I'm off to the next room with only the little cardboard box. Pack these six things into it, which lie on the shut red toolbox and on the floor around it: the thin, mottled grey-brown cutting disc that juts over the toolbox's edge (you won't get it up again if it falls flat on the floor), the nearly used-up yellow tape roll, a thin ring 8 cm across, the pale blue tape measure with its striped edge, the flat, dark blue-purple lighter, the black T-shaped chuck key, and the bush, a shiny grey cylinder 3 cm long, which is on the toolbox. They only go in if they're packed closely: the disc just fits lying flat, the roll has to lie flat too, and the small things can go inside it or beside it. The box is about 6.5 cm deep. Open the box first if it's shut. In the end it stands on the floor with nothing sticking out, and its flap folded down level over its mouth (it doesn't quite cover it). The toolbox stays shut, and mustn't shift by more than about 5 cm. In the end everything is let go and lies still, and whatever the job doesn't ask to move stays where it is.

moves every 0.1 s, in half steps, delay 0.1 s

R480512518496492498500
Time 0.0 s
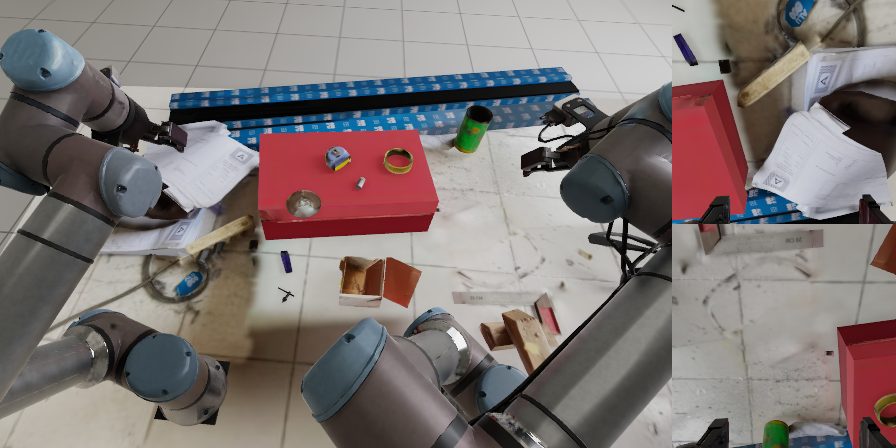C555 R608636379503588548400498509088 L416637395503588547400499508088

R460524538492486497500
R428544570485474494489
R399560595479464492489
R378572615475458491477
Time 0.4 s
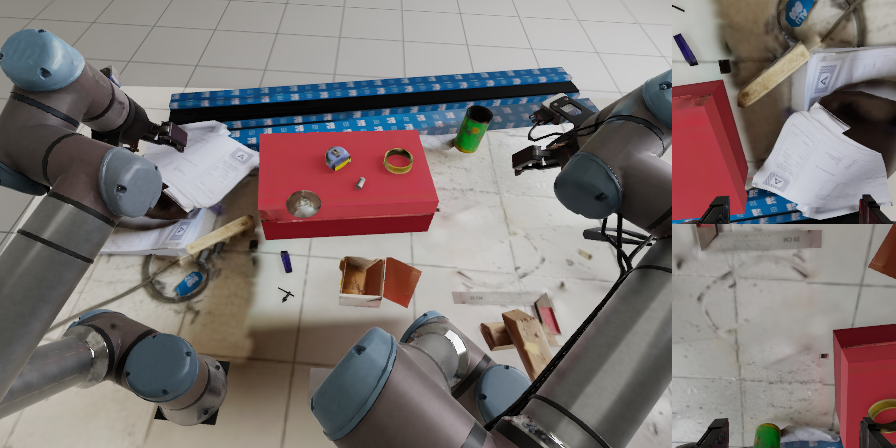C555 R602639384501590544400500501088 L416637395503588547400499508088

R365576628473454489477
R358580633473452489484
R354584635471450487488
R352584636471450487484
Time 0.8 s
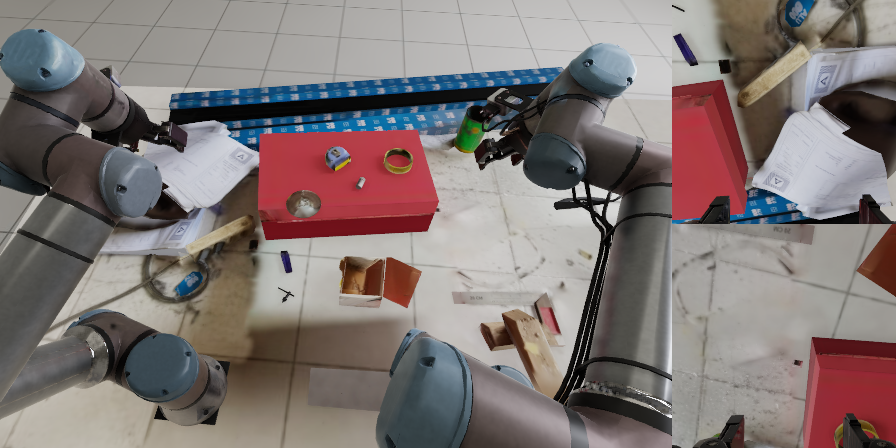C555 R587649399497594533402503482065 L416637395503588547400499508088

R352586636471448487489
R352586636471448489477
R352586636471448489477
R352586636471448489484
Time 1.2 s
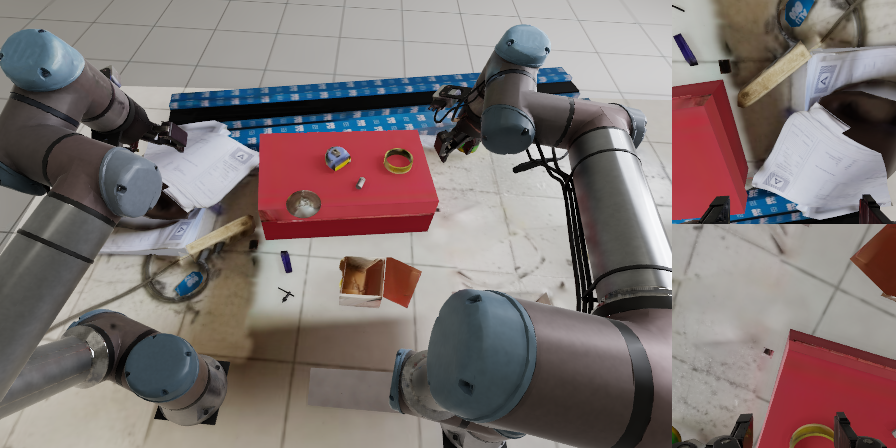C555 R569659416496598521408504461053 L416637395503588547400499508088

R352586636471448489489
R356584633471450489484
R361582629473452489489
R385570606477460489489
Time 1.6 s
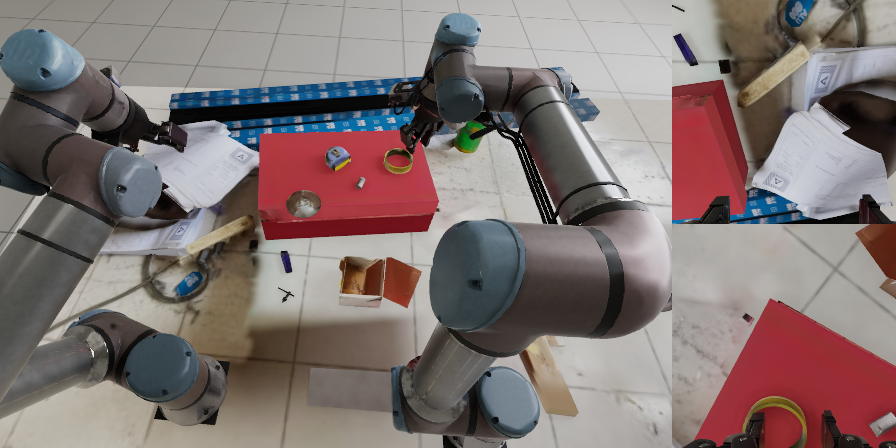C555 R552669432497600508419502442042 L416637395503588547400499508088

R408556584481468492488
R439538556489478495495
R462524534492486497500
R480512518496492498500
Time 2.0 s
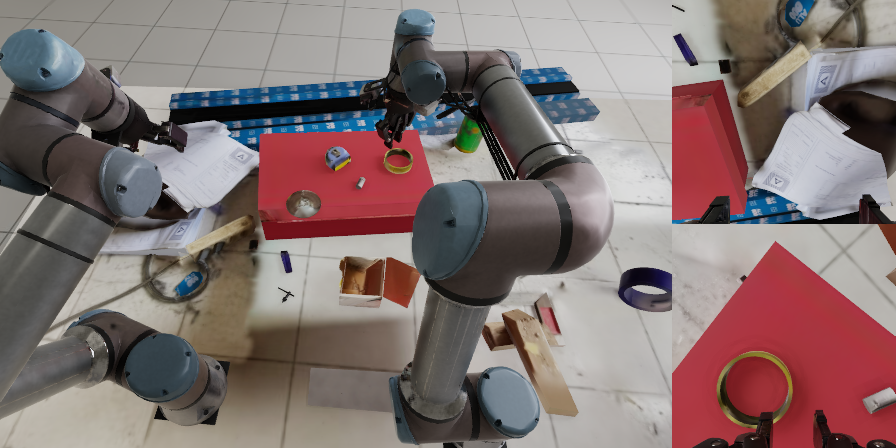C555 R542675441500600501427500432030 L416637395503588547400499508088

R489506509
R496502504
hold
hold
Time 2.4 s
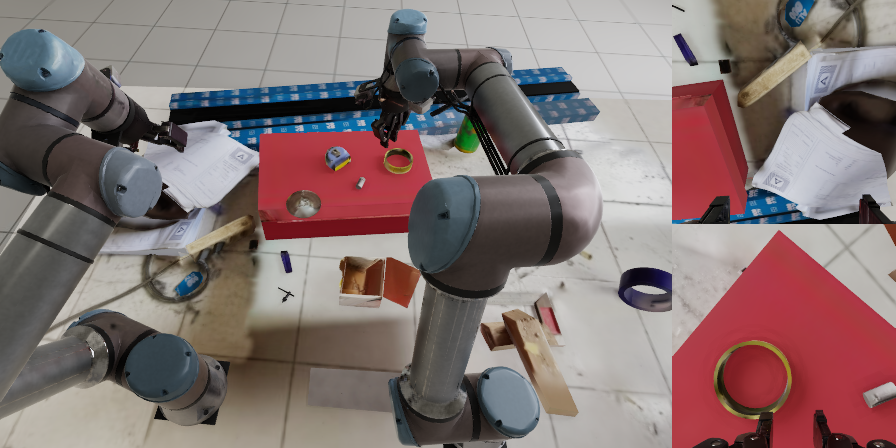C555 R541676442500600500428500431030 L416637395503588547400499508088

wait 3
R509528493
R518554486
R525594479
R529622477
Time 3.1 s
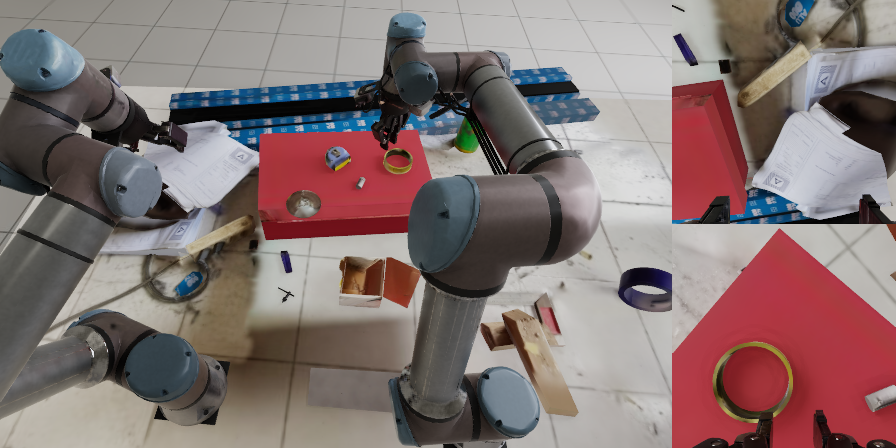C555 R541680442501600500428500431030 L416637395503588547400499508088

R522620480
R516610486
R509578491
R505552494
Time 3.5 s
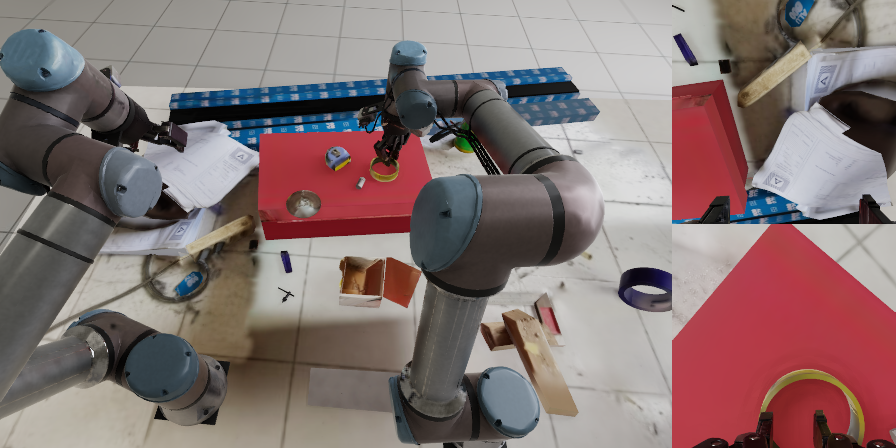C555 R544693440501600500428500431030 L416637395503588547400499508088

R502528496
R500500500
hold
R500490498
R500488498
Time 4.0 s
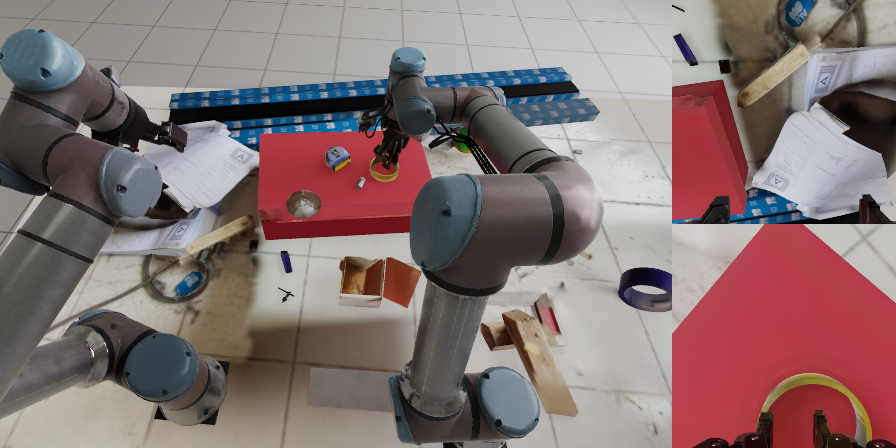C555 R544694440501600500428501431030 L416637395503588547400499508088

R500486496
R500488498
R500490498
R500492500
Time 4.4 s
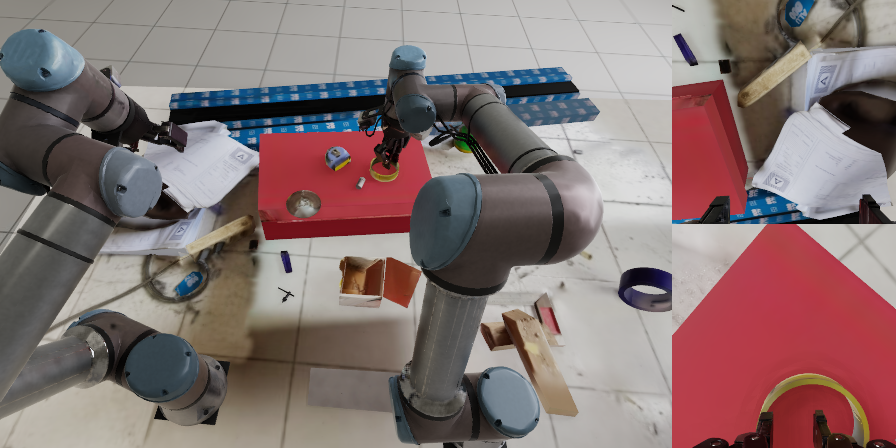C555 R544693439501600500428500431030 L416637395503588547400499508088

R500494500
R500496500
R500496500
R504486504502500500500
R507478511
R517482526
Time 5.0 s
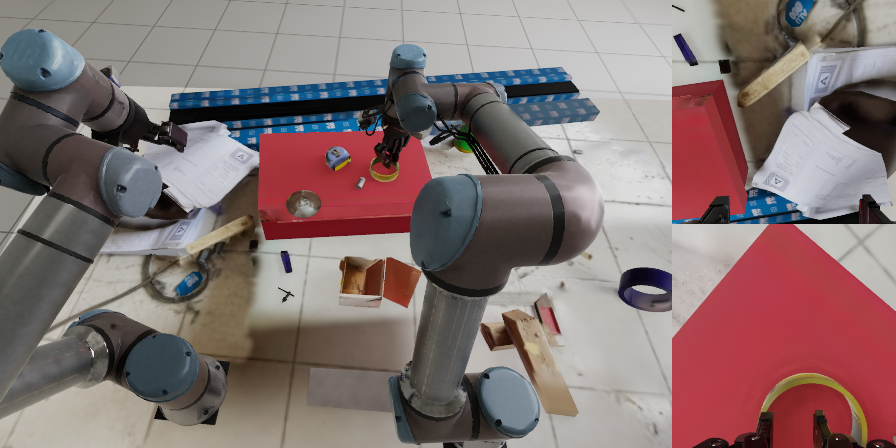C555 R544692440501600500428500431030 L416637395503588547400499508088

R528488539
R526512537
R521534529
R512542517
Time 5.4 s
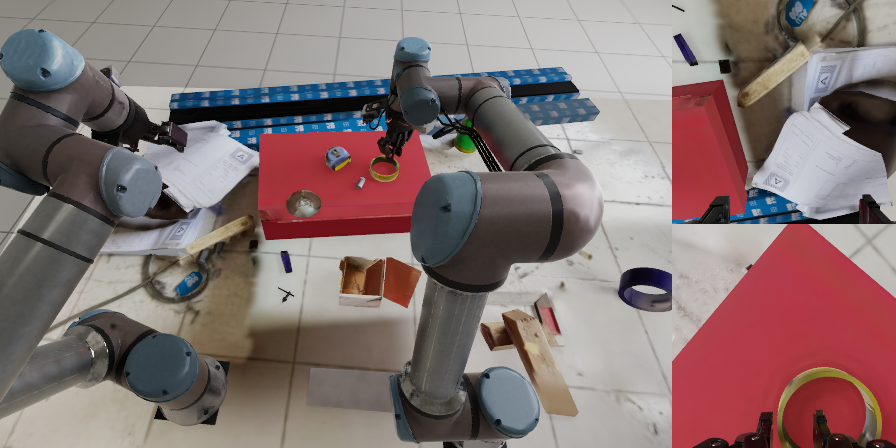C555 R547690443501600501428501431030 L416637395503588547400499508088

R507542511
R504534504
R502524502
R502516500
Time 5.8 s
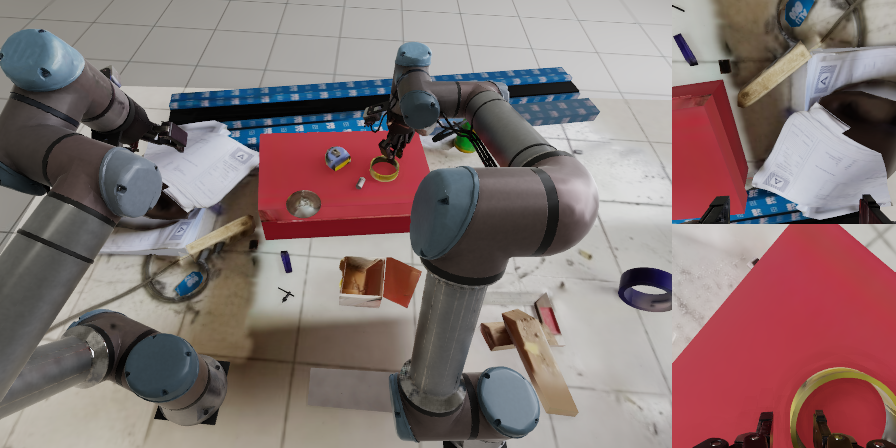C555 R548694445501600501428501431030 L416637395503588547400499508088

R502512500
R500508500
R500508500
R500506500
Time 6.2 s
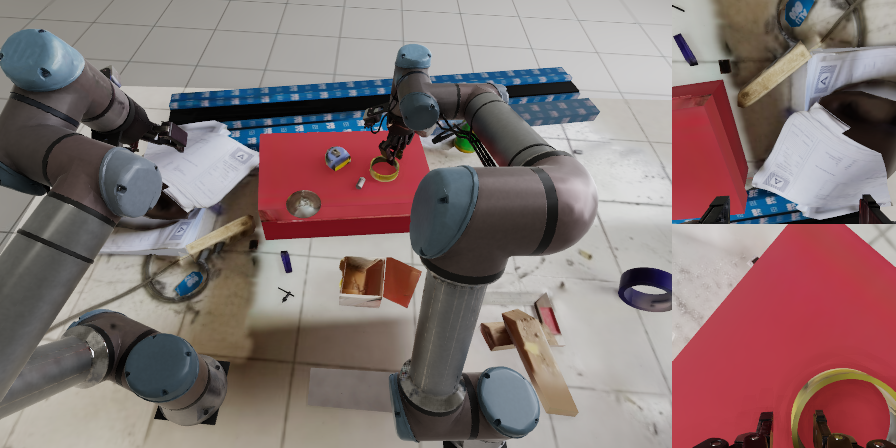C555 R548695445501600501428501431030 L416637395503588547400499508088

R500504500
hold
hold
R500502500500502502470
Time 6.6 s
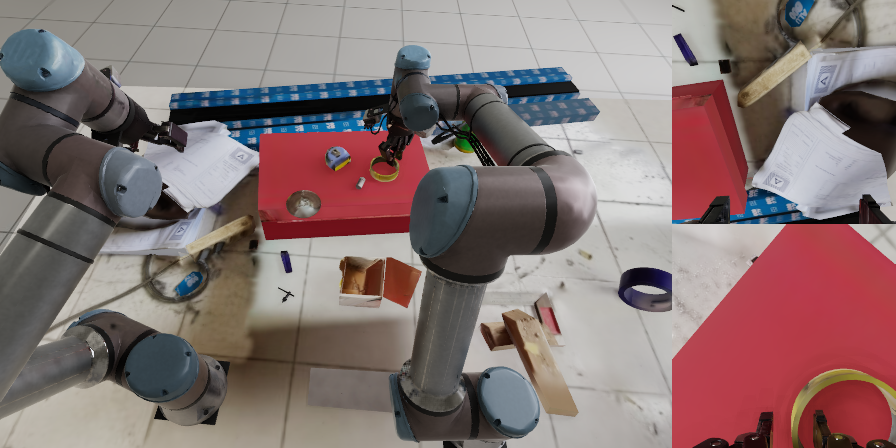C555 R548696445501600500428501431030 L416637395503588547400499508088

R500504500500502502470
R500502500500502502470
hold
R500498500500502500481 L517524490496504502500
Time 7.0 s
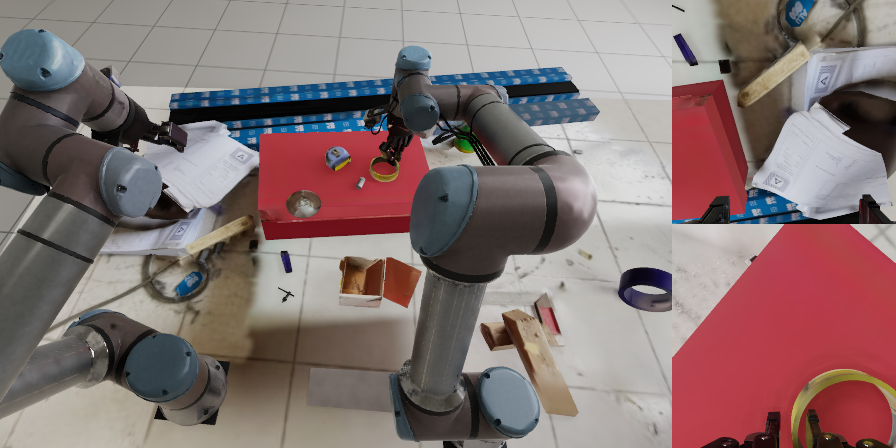C555 R548696445500600500428500431007 L416637395503588547400499508088

R500496500500502500494 L535546478492508503500
R500462496500502500495 L563586461485514504487
R501428494500500500495 L587616445479518506487
R490416447502502498495 L604640435475522507487
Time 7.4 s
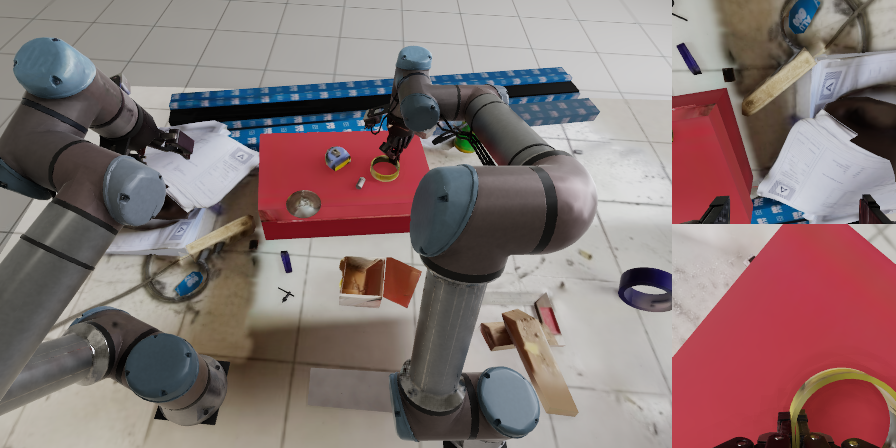C555 R548695445500600500427500431006 L421643392504590544401498512088

R479414403507504495495 L615654428473524509490
R466436353507504493495 L619662425473526509485
R458460318509506491495 L620664421471526509487
R454488302509506489495 L622666421471526509487
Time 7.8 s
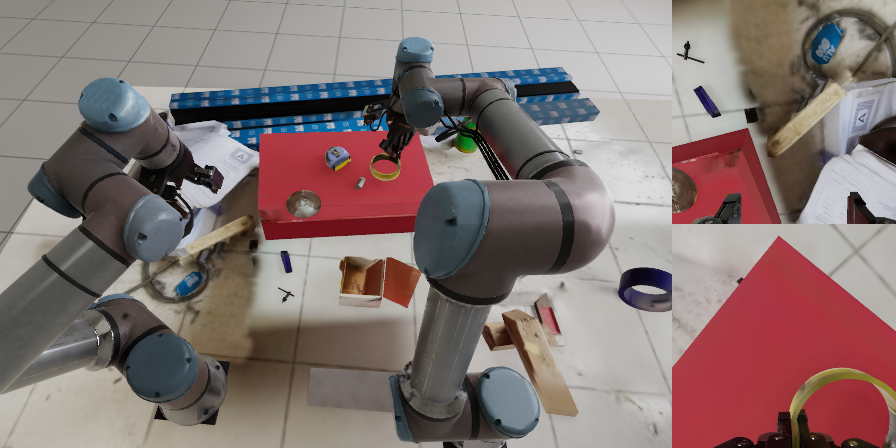C555 R545686433502600502426502432006 L435661383505594533403497522075

R453512293509506489495 L622666419471526509487
R453538293509506489495 L622666419471526509484
R455556296509506489495 L622666419471526509487
R456576300509506489495 L622666419471526509487
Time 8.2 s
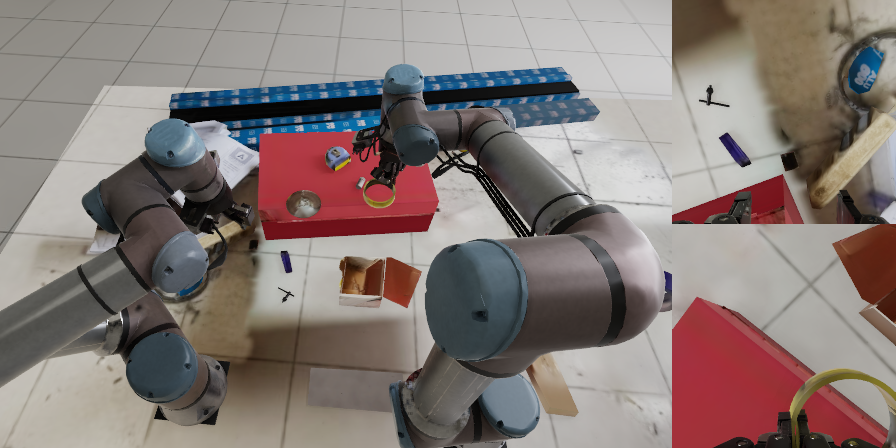C555 R539688408506600505425508435006 L449681374504598520406497533062

R457592306509506489495 L622666419471528509487
R458598314509506491495 L618662421471526509485
R460602320509506491495 L615658424473526509487
R468586352509506493495 L594632436477522507487
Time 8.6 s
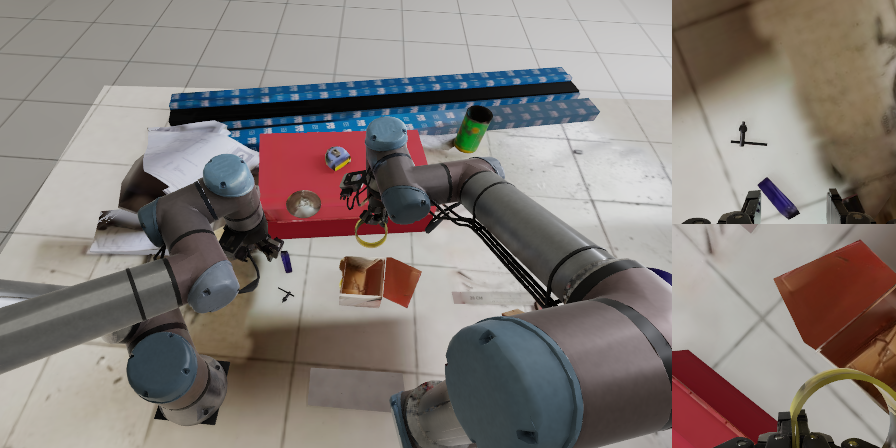C555 R533700382511599509424514437005 L466703364502600507411499545044

R475570380507504495495 L576606448481516506487
R485546422504502496495 L548570465487512505500
R491526453 L529542479494506503500
R495512475 L515524488
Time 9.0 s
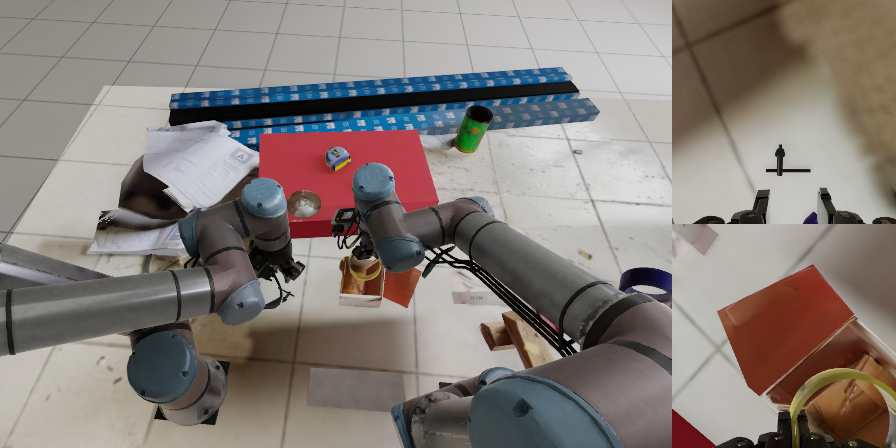C555 R531707372513599510423516438005 L473712359500600501413500550036

R497504488 L507512493
R499500494 L504506496
L502504498
hold
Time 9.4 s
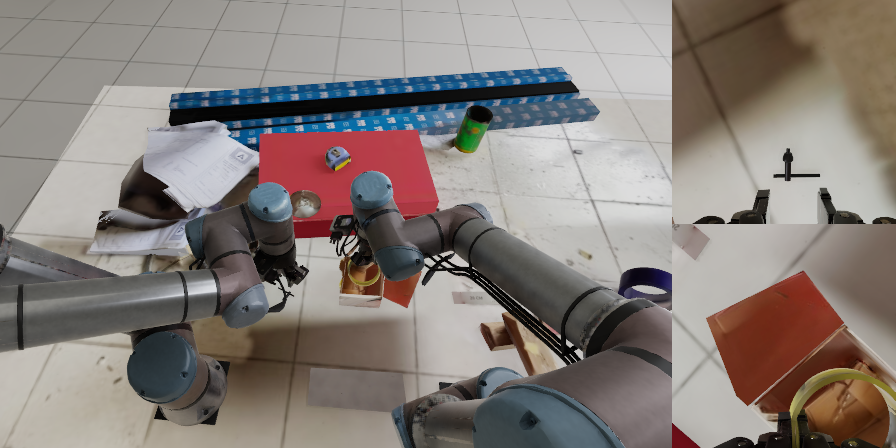C555 R531708370513599511423517438005 L474714358500600500413500550036

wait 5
R500516502
R500530502
R500558502 L495526493
R502580500 L492554485
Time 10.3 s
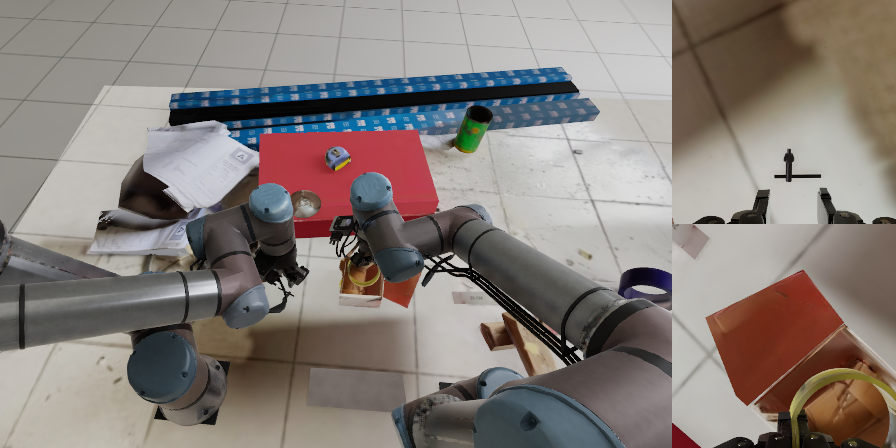C555 R530709370513599511423517438005 L474714358500600500413499550036

R502590500 L490594479
R502594500 L489624475
R502584498 L490622481
R500574498 L494610485
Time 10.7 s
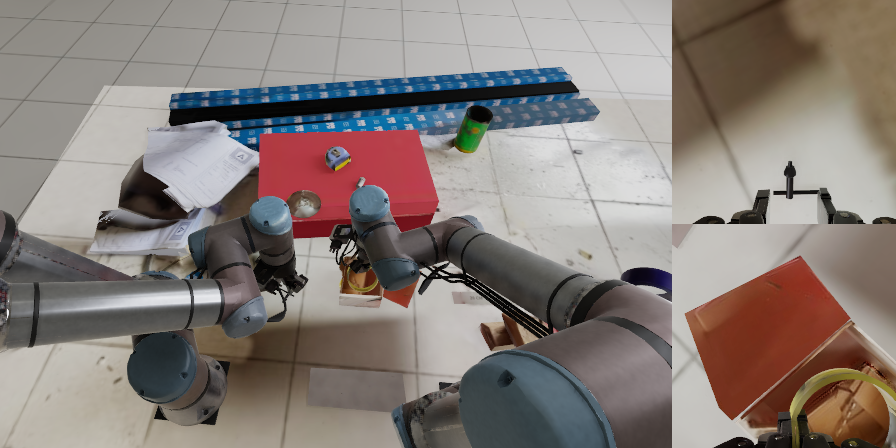C555 R531720370513599511423517438005 L473726356500600500413499550036

R500556498 L495578491
R500542498 L496550496
R500526498500500500514 L498526498
R500516500500500500507 L500510498
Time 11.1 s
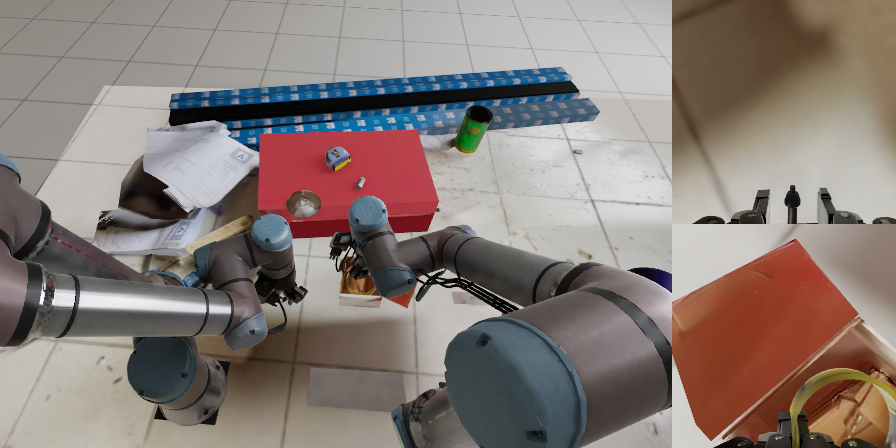C555 R531726370513599511423517438005 L472735355500600500413499550036

R500510500500500500507 L500502498498498500464
R500506500500500500507 L500498498498498500464
R498480498 L500496498498500500464
R498454496 L500496500
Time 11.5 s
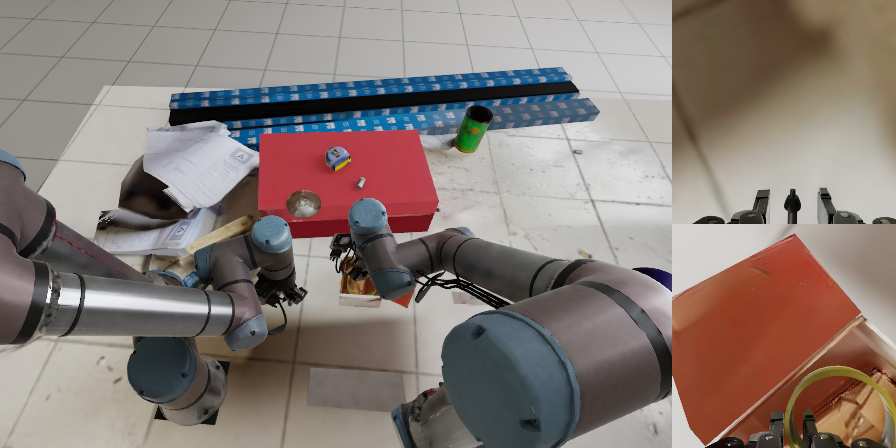C555 R531727370513599511423517438012 L472735355499600500413500550022

R494414497500504500500 L502494500500500498478
R492380503 L502494500500500498488
R490368539500524504500 L508460501500500498489
R488366575499542508500 L512426501500502500489
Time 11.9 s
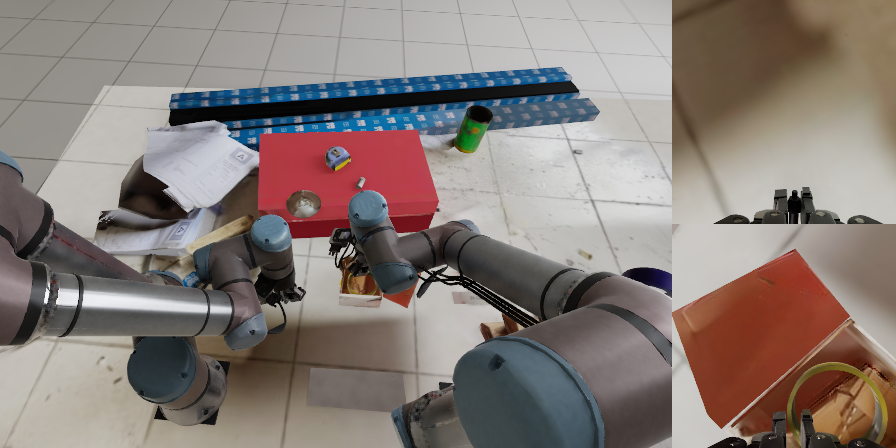C555 R530717371513599511422517440012 L472734355500600500413500550012

R485372615499564512514 L555396508500512500490
R485378647498580514514 L599378515500522500490
R485384667496592516514 L640378522500530500490
R484386679496596516514 L670382527500538500490
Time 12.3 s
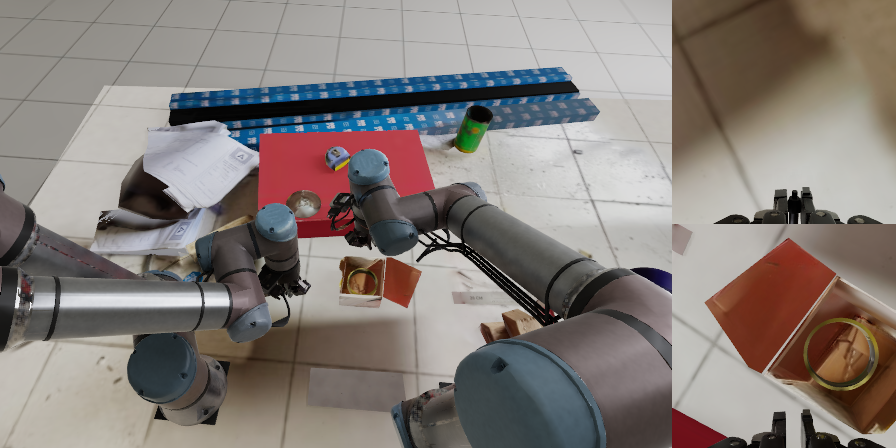C555 R528700387510599507406512468023 L482720357500600500417500556012

R483388685496600518520 L692402532500542500490
R483388687496600518515 L706418533500546500490
R485392684496598518515 L714440534500546500490
R486396680496596516515 L716458534500546500490
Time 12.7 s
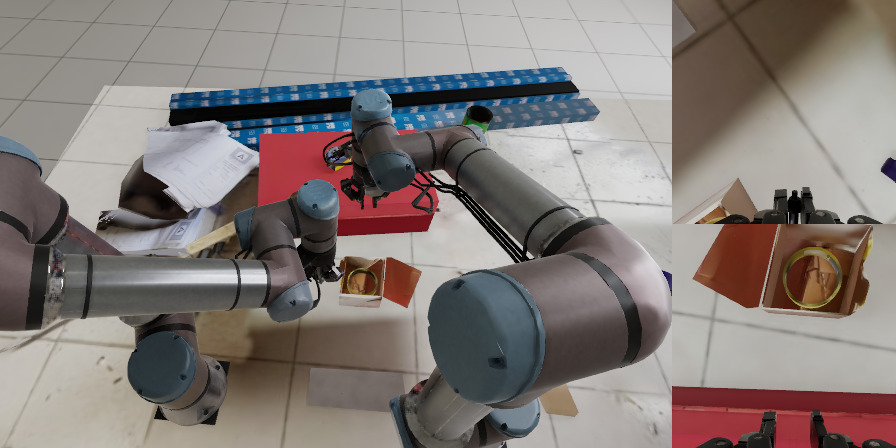C555 R526688407506600502400506503034 L502711360500600500427500568012

R489414650496580514506 L684472529500540500490
R491432620497564510500 L650484523500532500490
R493456580499542508500 L601492513500522500490
R497474548500526504500 L562496507500514500490
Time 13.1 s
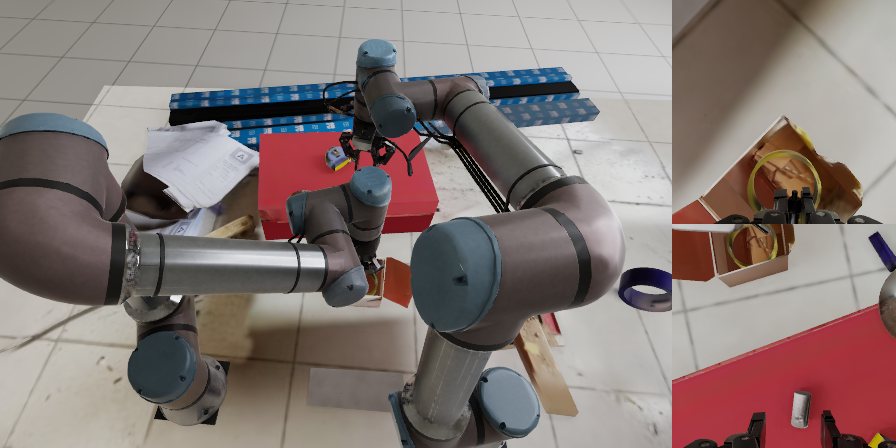C555 R524678424501600500406501534041 L523707364500600500438500579012

R497486526500514502500 L534498504500508500490
R499494512500506502500 L518498502
R499496506 L510498501
L506498501
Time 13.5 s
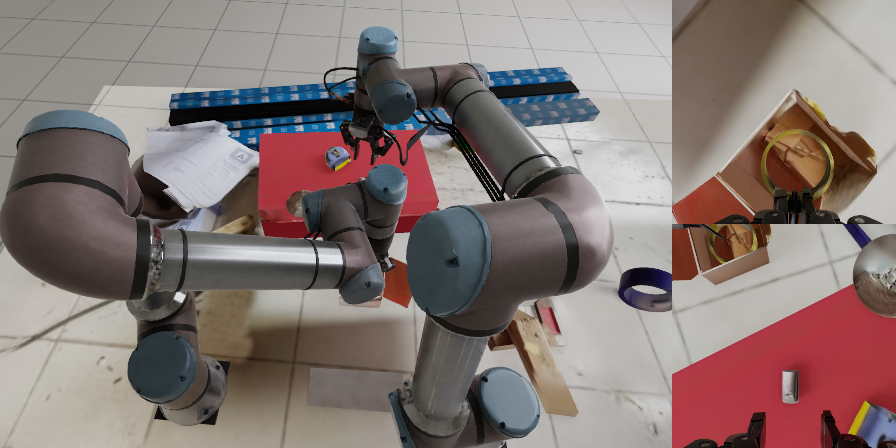C555 R524677427500600500408500540041 L527707364500600500441500581012

L504500498
hold
hold
hold
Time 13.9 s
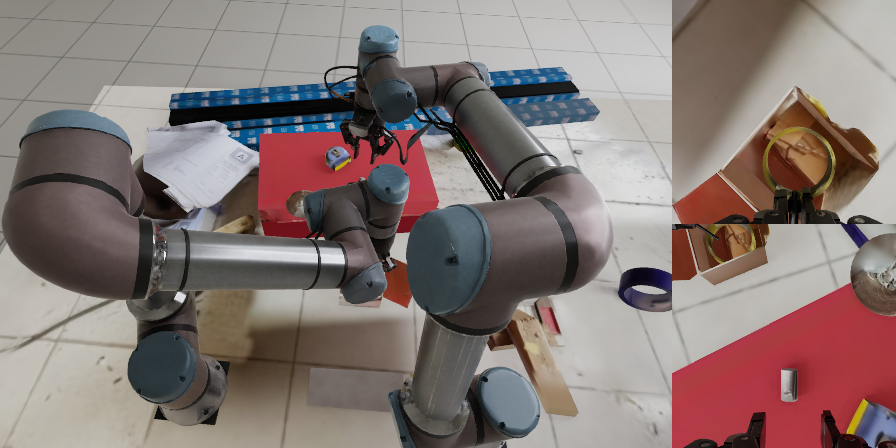C555 R524676428499600500408499540041 L528707364500600500441500581012

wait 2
L492522499
L488546497
L485578494
L483606494
R497530492 L485614494
R496558485 L488616497
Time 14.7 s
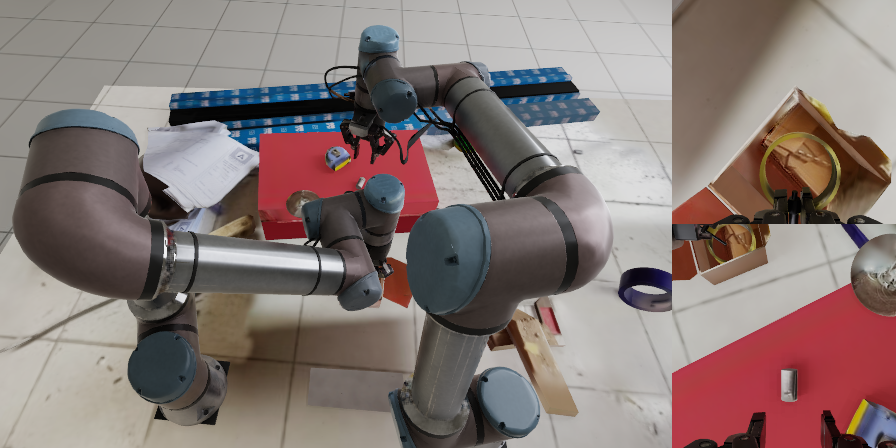C555 R524677428499600500408499540041 L526717364500600500441500581012

R492596483 L492594497
R490626479 L494574497
R492622485 L496548500500502500514
R495614489 L498530500500502500507
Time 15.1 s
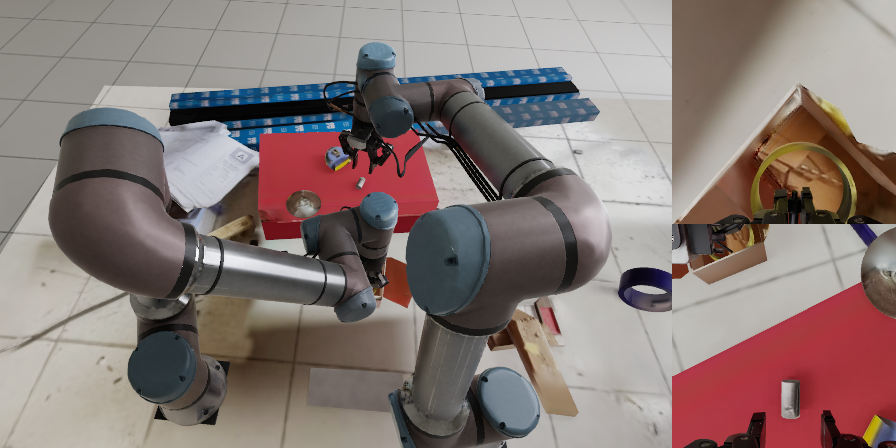C555 R523688426499600500408499540041 L525727363500600500441500581012

R497580494 L498516500500502500507
R498550496 L498510500500502500507
R498526498 L498478500
R498512498 L498450500
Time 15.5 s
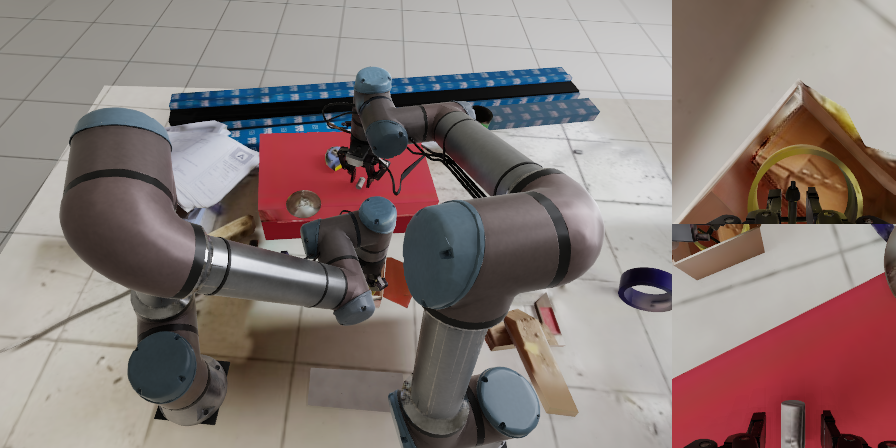C555 R523697425499600500408499540041 L525729363500600500442500581018

R500504500500502500460 L496404500
R500500500500502500460 L498366502
R500498500500500500460 L456364511511506505500
R500496500 L417374521521510510500
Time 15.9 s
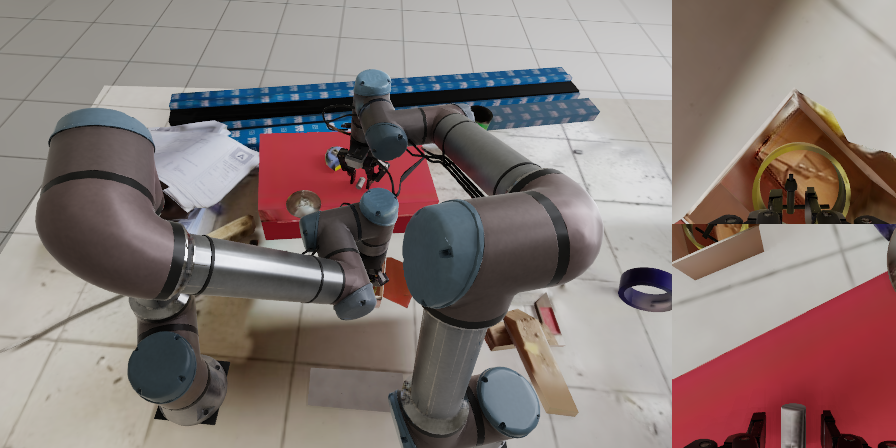C555 R523698425499600500408499540023 L523716364499600501443499582018

R500494500500500500470 L370396532532516516500
R500494500500500500484 L337414538540520521500
R501462494500502500484 L314428543546524523510
R499430490500502500484 L304436546549526526510
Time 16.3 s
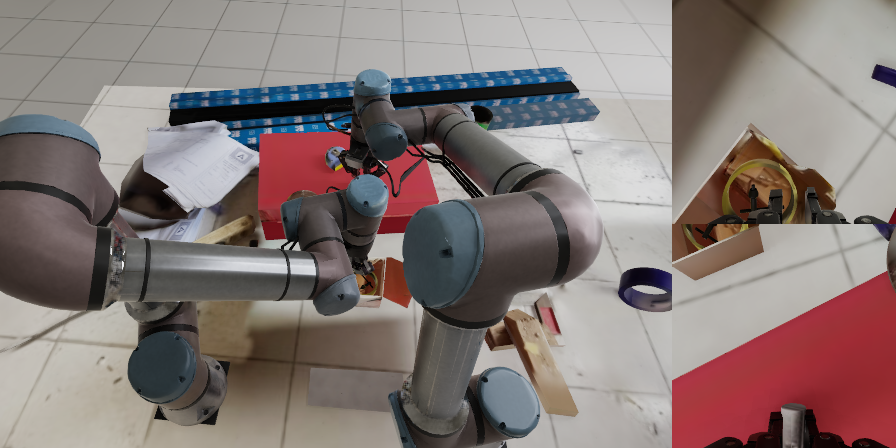C555 R523697424499600500408500540016 L506705368492598517450482584018

R501432438500518500490 L297440548551526526510
R501446387500532500490 L295442549551526526510
R502478339500544500490 L299444548549526526500
R502508305500554500490 L306446547549526526500
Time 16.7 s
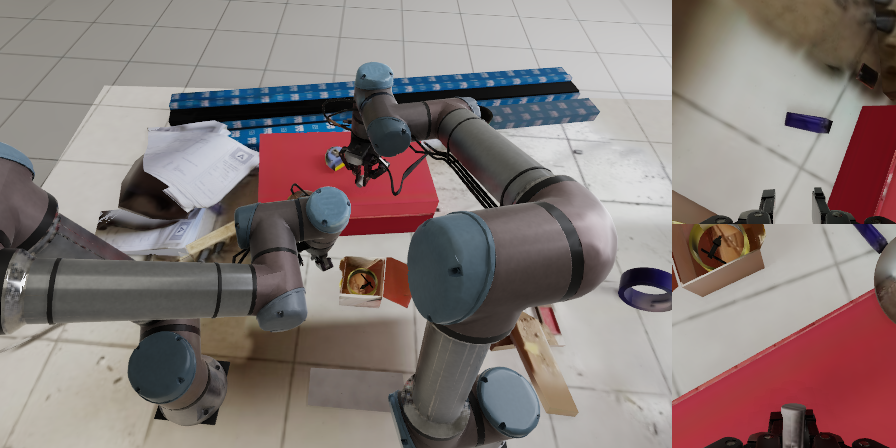C555 R523690416499600500412500548016 L485698373486592536460462583028

R503542293500558500490 L341456538540522521500
R502568289500558500490 L372464532532518518500
R503584293500558500490 L415478521521512512500
R502594299500556500490 L448486512513506508500
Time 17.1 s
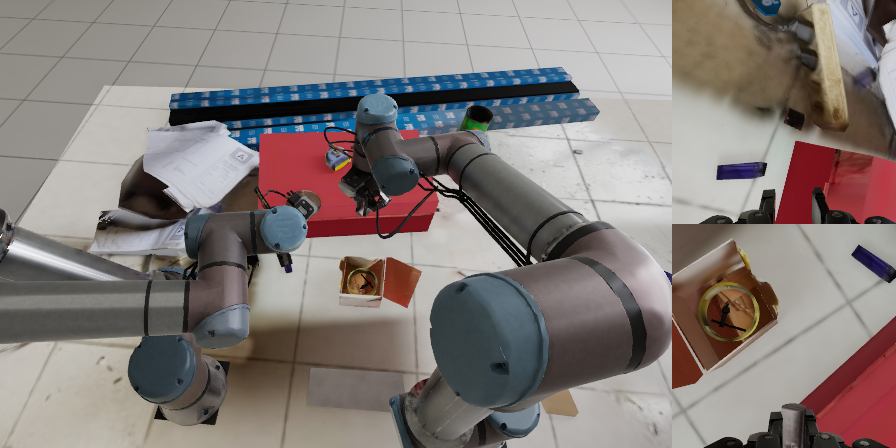C555 R523696391500600500426500567016 L466693377482584552472445579028

R503582333500546500490 L473492507508504505500
R503568365500538500490 L486496502
R502544410500524500490 L494498501
R502526446500514500490 L496500500
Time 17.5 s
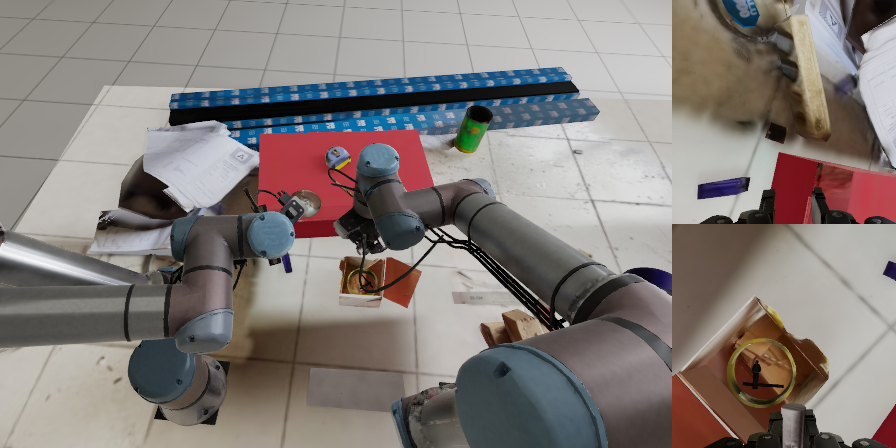C555 R523706372500600500440500580016 L463692378482582554474443578028

R501512472502508500490
R500504486
R499500494
hold
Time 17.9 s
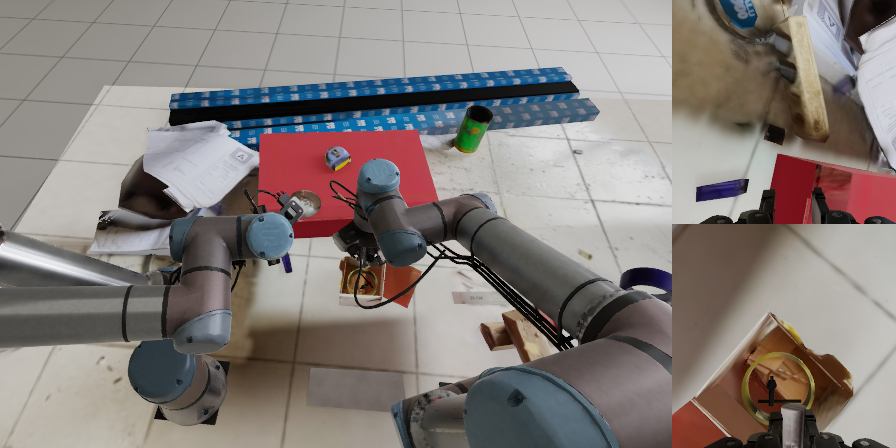C555 R523707369500600500443500582016 L463692378481582555474442577028

hold
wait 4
R496520498
R491538495
R487570490
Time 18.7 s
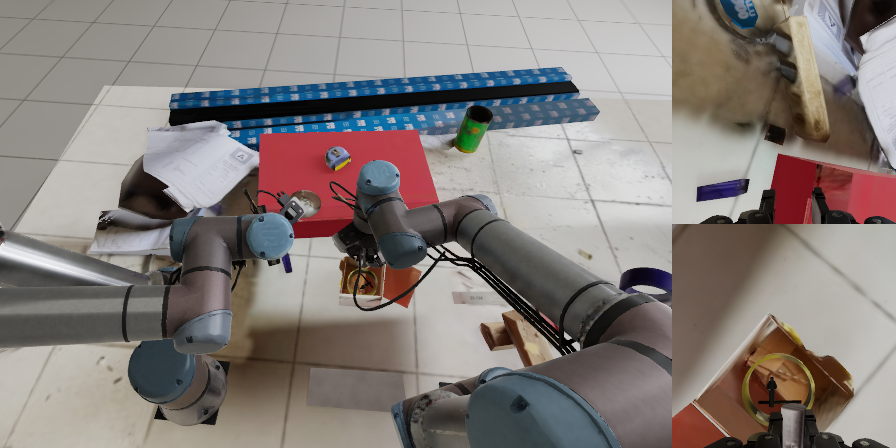C555 R523708368499600501443499582016 L463692378481582555474442578028

R483598488
R487604490
R491604493
R495584493
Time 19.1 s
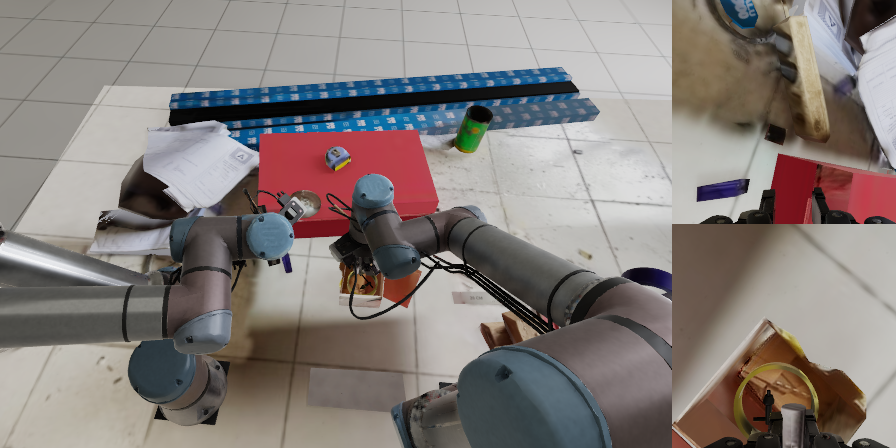C555 R521719367499600501443499582016 L463692378481582555474442578028

R496566496
R498544496498500500514
R500528498498500500508
R500516498498500500508
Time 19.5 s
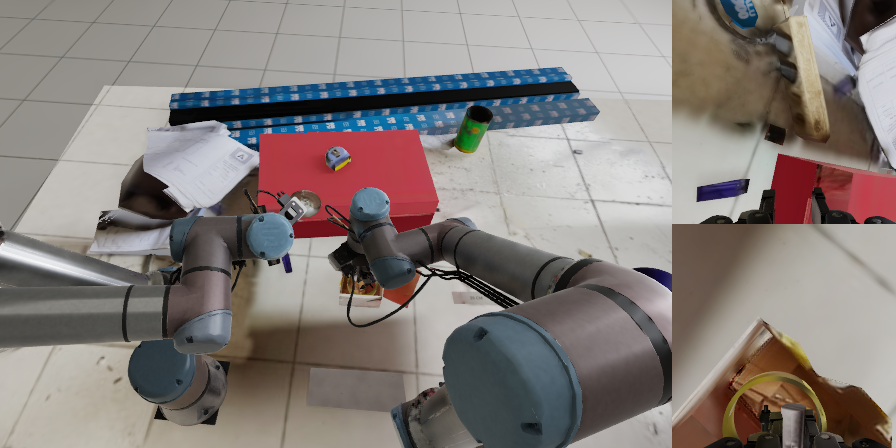C555 R521726367500600501443499582016 L463692378481582555474442578028

R500508498500500500508
R500504498500500500506
hold
hold
